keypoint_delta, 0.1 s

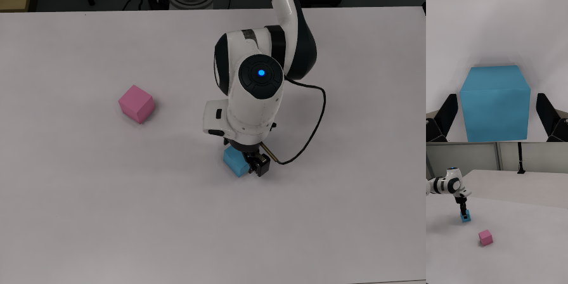R 75 800 342, -2 100 3, -62 -3 79, 88. Camera 837, 1 90 43, 100 -1 0

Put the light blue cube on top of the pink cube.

R501510503500498498505503491
